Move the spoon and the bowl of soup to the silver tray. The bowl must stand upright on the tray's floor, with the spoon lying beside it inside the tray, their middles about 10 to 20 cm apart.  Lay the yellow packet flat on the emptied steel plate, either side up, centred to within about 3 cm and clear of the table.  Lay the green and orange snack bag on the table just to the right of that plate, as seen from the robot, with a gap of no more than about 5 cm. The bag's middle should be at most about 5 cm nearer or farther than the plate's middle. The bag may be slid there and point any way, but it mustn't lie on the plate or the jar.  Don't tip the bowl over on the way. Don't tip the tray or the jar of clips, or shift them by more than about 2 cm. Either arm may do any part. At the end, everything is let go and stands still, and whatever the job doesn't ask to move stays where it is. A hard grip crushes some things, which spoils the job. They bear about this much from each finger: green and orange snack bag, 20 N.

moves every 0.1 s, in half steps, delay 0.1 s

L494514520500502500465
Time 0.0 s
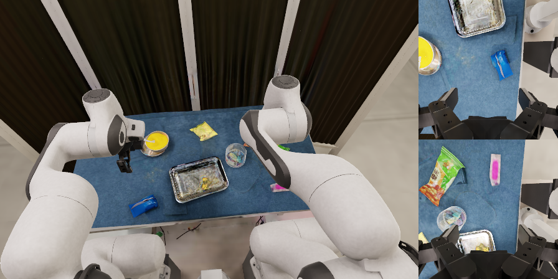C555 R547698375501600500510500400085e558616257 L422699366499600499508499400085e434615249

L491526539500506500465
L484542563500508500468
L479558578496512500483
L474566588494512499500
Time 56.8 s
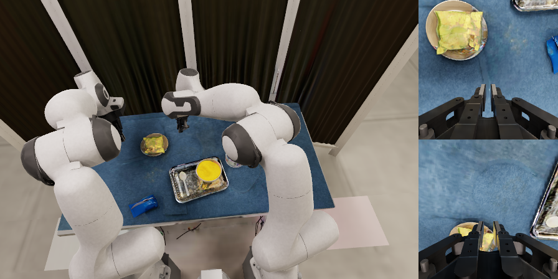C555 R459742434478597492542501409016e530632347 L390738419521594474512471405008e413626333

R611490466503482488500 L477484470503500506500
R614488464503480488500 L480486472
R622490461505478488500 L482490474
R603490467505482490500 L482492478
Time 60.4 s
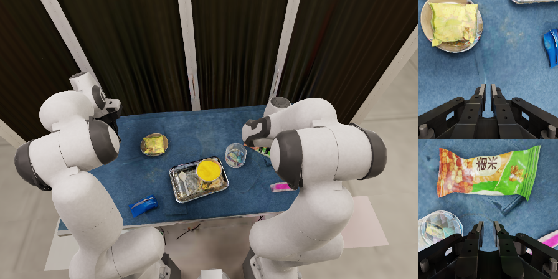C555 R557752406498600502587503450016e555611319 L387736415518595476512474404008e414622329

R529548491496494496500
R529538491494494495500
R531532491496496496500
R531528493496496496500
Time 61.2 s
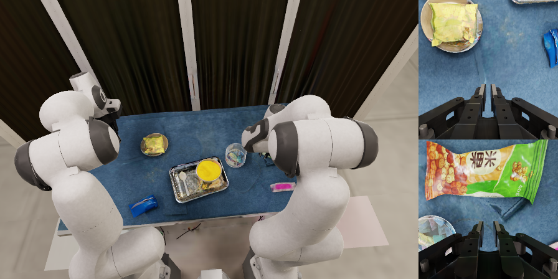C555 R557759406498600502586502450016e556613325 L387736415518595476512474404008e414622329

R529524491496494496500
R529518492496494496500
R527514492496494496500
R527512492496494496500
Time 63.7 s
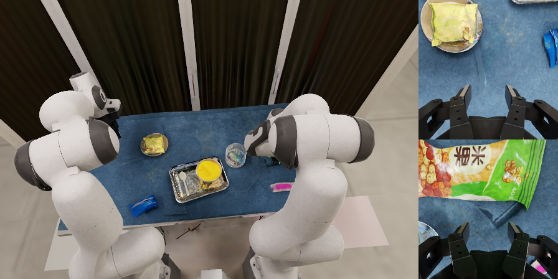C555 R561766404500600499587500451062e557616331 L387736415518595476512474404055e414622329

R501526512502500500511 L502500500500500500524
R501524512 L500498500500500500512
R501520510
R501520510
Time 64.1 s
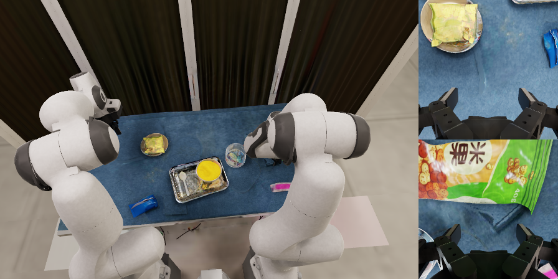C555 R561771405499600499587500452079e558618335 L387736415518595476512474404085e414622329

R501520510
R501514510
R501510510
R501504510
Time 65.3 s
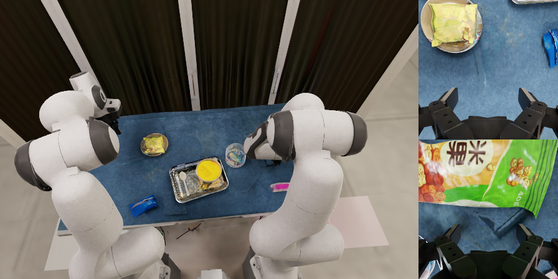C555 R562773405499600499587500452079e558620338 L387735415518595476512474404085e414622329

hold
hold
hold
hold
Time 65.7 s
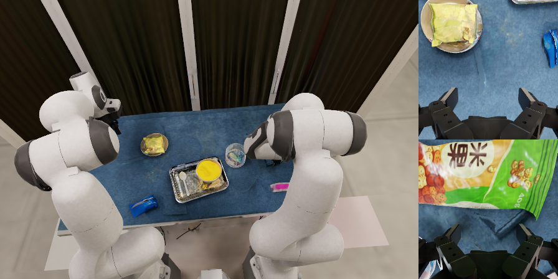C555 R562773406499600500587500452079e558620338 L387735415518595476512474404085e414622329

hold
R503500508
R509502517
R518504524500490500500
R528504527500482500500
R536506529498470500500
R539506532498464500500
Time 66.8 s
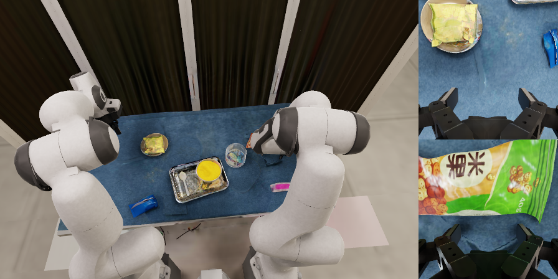C555 R571774414501600502597500477079e563623342 L387735415518595476512474404085e414622329

R524500544496454502500
R522500546496454502500
R518500548496454502500
R516500550496454502500
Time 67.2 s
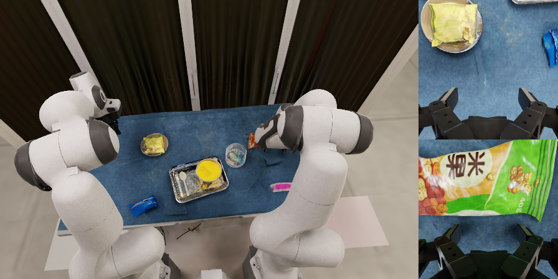C555 R576774421500600502600499501079e567626345 L387735415518595476512474404085e414622329

R514500551496454502500
R512500551496454500500
R507500553496454500500
R503498554496454502500
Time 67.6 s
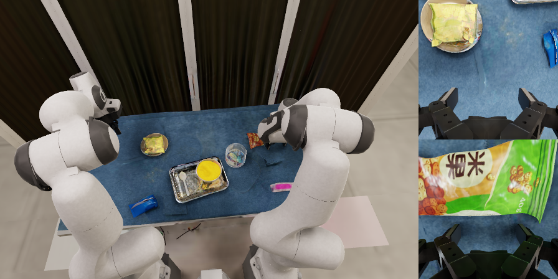C555 R579774429501600501596499528079e571630348 L387735415518595476512474404085e414622329

R499498556496454502500
R497498556496454502500
R495498556496454502500
R493498556496452502500
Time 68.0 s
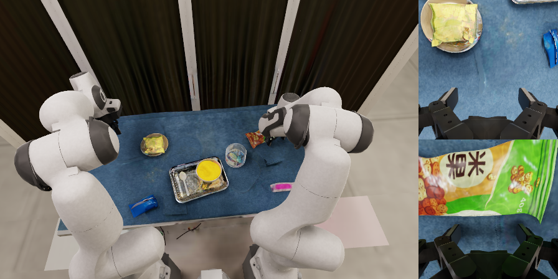C555 R579774437501600501587499550079e573633351 L387735415518595476512474404085e414622329

R489498557496452502500
R485496557496454502500
R481496557496454500500
R477496556496454500500
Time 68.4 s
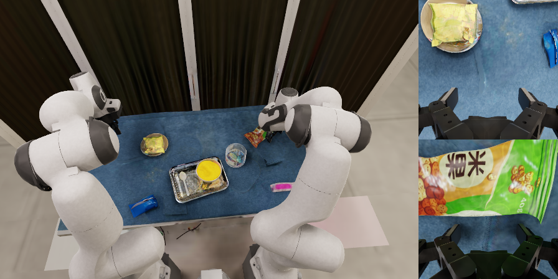C555 R579775445501600501572499569079e575638354 L387735415518595476512474404085e414622329

R473496556496452502500
R471496554496452502500
R469494552498452502500
R467494551498454502500
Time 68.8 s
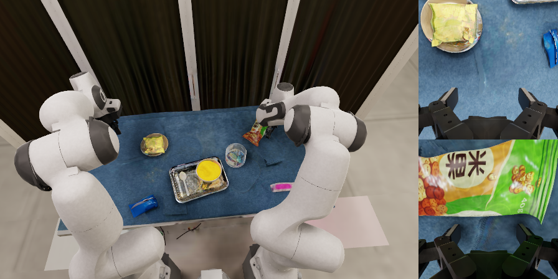C555 R575775453501600501553499585079e576642358 L387735415518595476512474404085e414622329

R464494547496454502500
R460492547496452502500
R456492546496452502500
R452492544496452500500
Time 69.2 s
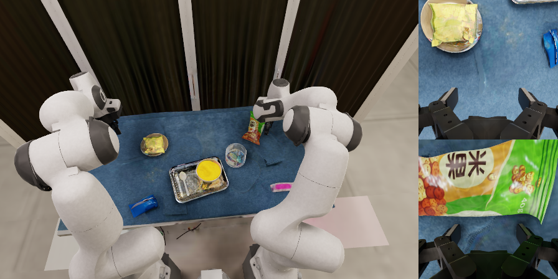C555 R572775459500600501535499594079e576646360 L387735415518595476512474404085e414622329

R450492540496452500500
R449492536496454500500
R458492526496466500500
R460492521496474500500
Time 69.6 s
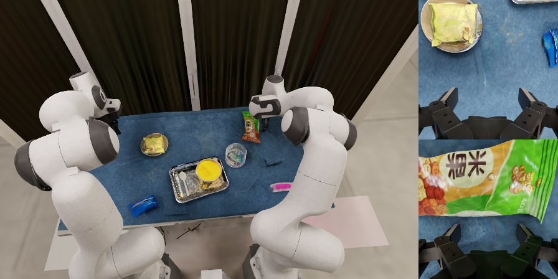C555 R565775465500600501510499599079e576650363 L387735415518595476512474404085e414622329

R461492515496480500500
R461490511496482500500
R461490509498486500500
R463490505498490500500
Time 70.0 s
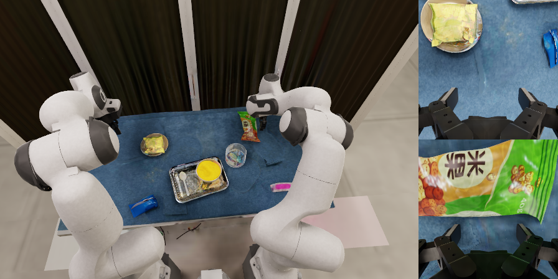C555 R562775467500600501502499600079e575652364 L387735415518595476512474404085e414622329

R464490503496492500500
R464490501496494500500
R464490501
R470490501
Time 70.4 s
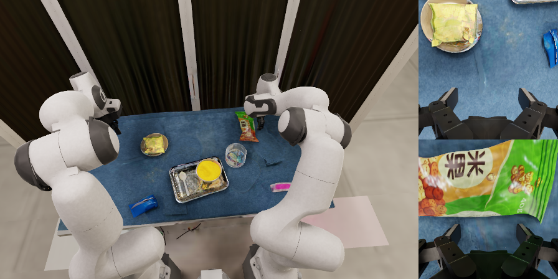C555 R559775467500600501500499600079e574653364 L387735415518595476512474404085e414622329

R476490500
R480490500
R482490498
R482490498
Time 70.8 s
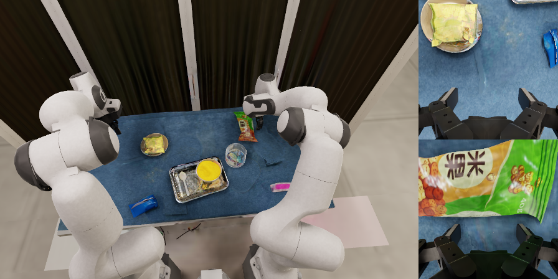C555 R558775467500600501500499600079e573653365 L387735415518595476512474404085e414622329

R482490498
R482490498
R482490498
R484490501
R490492501
R496496502
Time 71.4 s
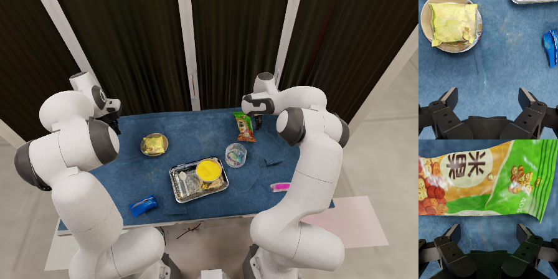C555 R556774467500600500498500600079e573653365 L387735415518595476512474404085e414622329

hold
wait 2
R486498499
R470498499500498500500
R450498500500496500500
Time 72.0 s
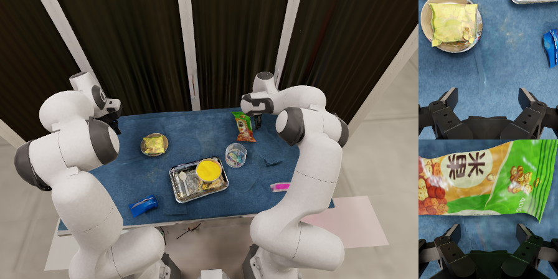C555 R555774467500600500498500600079e572653365 L387735415518595476512474404085e414622329

R432498500500494500500
R424498499500494498500
R422500499500494498500
R424500497500494498500
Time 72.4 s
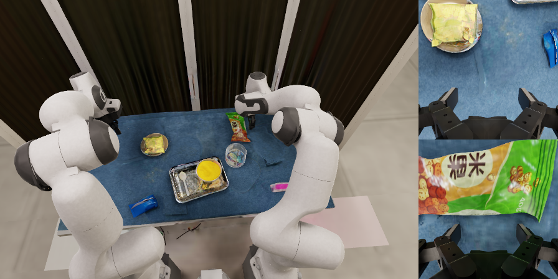C555 R544773467500600500494500600079e568653366 L387735415518595476512474404085e414622329

R426500496500494498500
R428500492500494500500
R429500490500494500500
R429500486500494500500
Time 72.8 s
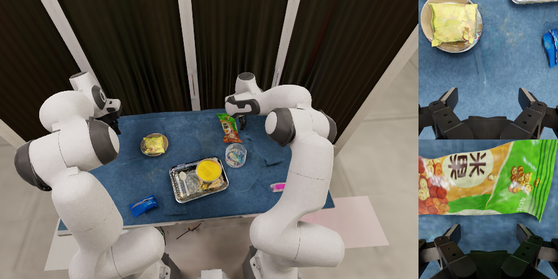C555 R534773466500600500490500599079e564653367 L387735415518595476512474404085e414622329

R429500484500494498500
R430500480500494498500
R430500478500494498500
R430500476500494498500
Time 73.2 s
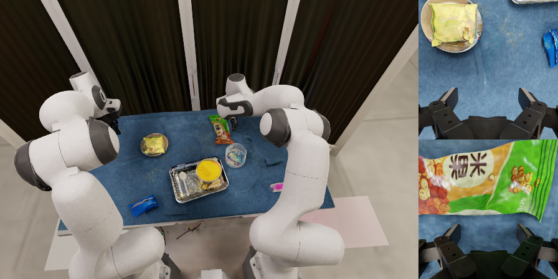C555 R522773464500600500486500599079e560653367 L387735415518595476512474404085e414622329

R430500474
R430500472
R430500470
R431500468
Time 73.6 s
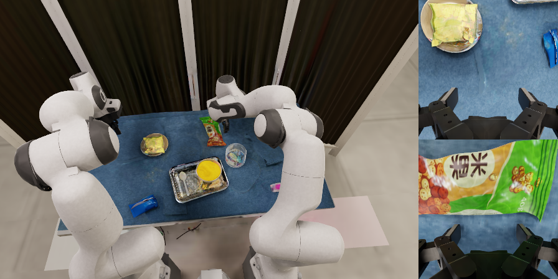C555 R509773461500600500483500599079e554653367 L387735415518595476512474404085e414622329

R431500466
R433502466500500498500
R433502466
R433502466
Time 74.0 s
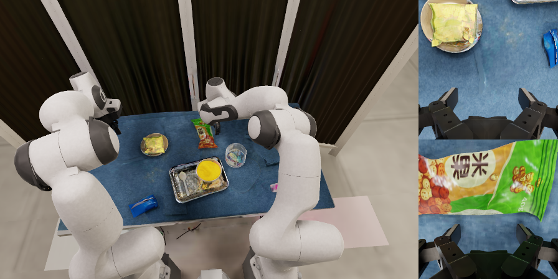C555 R498773458500600500482500598079e550653367 L387735415518595476512474404085e414622329

R433502466
R433502468
R433502468500500500500
R434502470
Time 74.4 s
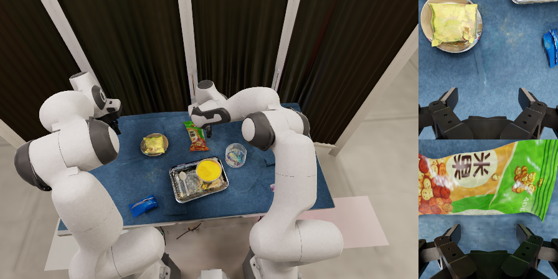C555 R487773453500600500482500598079e545653367 L387735415518595476512474404085e414622329

R440502475
R453502482
R461502487
R469500491
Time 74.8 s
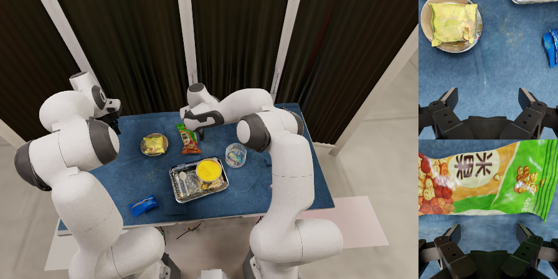C555 R479773450500600499481501598079e541654366 L387735415518595476512474404085e414622329

R472500494
R474500494
R480502496
R482502496
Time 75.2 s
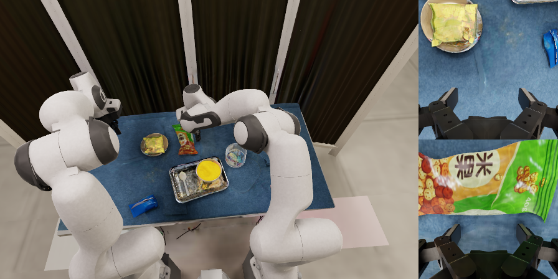C555 R475773449500600499481500598079e539654366 L387735415518595476512474404085e414622329

R482502494
R480502494
R480500494
R484500497
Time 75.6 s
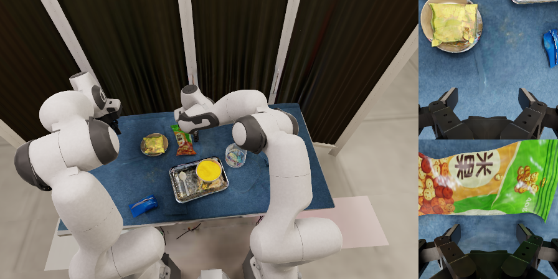C555 R473774448500600499482501598079e538655366 L387735415518595476512474404085e414622329

R490500497
R496500500
hold
hold
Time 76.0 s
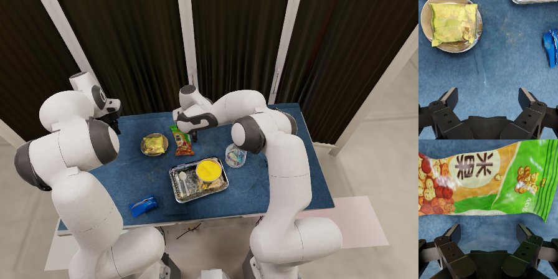C555 R471774448500600499482501598079e538655366 L387735415518595476512474404085e414622329

R512488501500500498505
R526474504500500498505
R534448497500500500505
R541422490
R546386474
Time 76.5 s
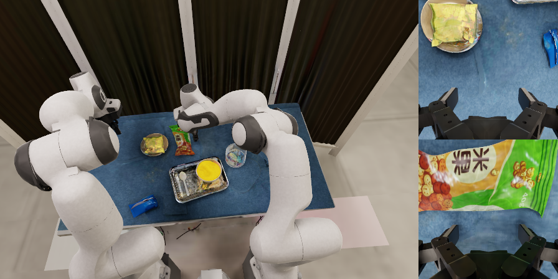C555 R473771450499600500483500599084e539652365 L387735415518595476512474404085e414622329

R550360456
R549350442
R550350430
R544378432
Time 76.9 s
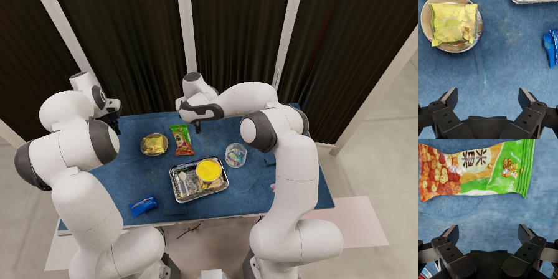C555 R478751449499600501483499598084e544643360 L387735415518595476512474404085e414622329

R540408435
R531448446
R524478456
R517496461
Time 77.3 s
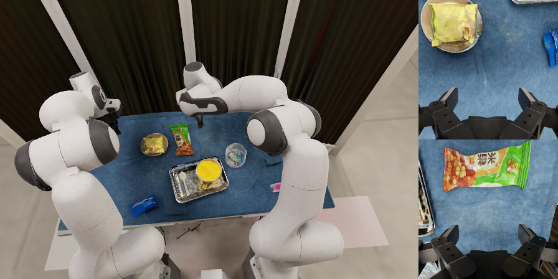C555 R481740445501600502482498598084e546634354 L387735415518595476512474404085e414622329

R513502467
R511500469
R510496473
R510494475
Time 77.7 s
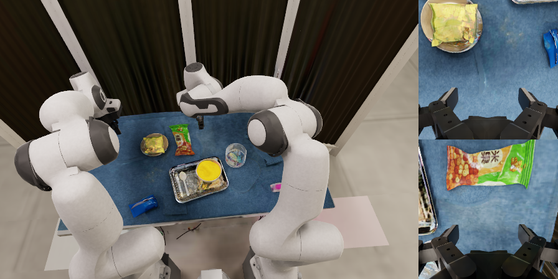C555 R481741444501600501482499598084e547633353 L387735415518595476512474404085e414622329

R510494475
R510494475
R508494475
R510494477
R508494481
R505496484
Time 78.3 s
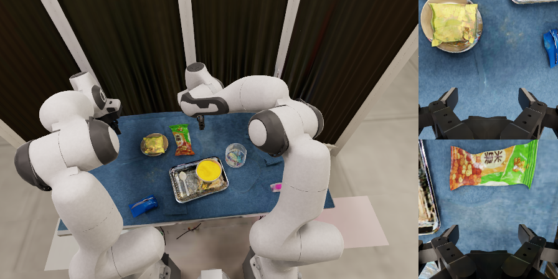C555 R482740443500600499482501598084e547633353 L387735415518595476512474404085e414622329

R503498486
R503500486
R503498490
R503498494
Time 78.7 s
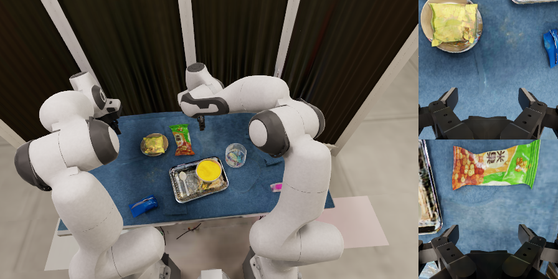C555 R483740442500600499482501598084e547632352 L387735415518595476512474404085e414622329

R500498496
hold
hold
hold
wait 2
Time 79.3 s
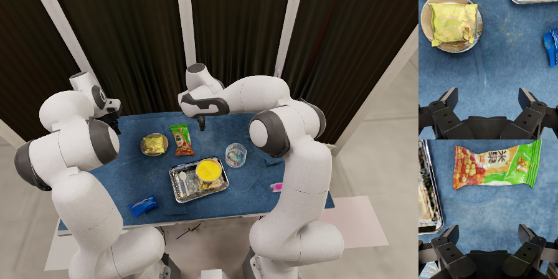C555 R483740441500600499482501598084e547631351 L387735415518595476512474404085e414622329

hold
hold
hold
hold
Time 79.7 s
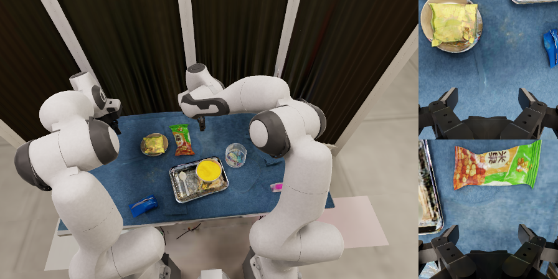C555 R483740441500600499481500598084e547631351 L387735415518595476512474404085e414622329

hold
hold
hold
hold
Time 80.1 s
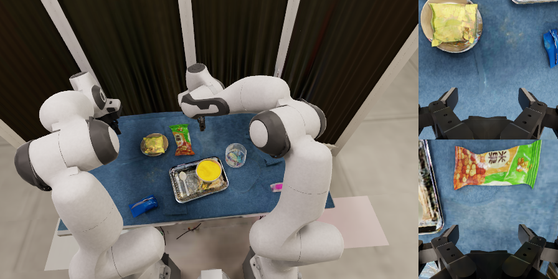C555 R483740441500600499481500598084e547631351 L387735415518595476512474404085e414622329

done
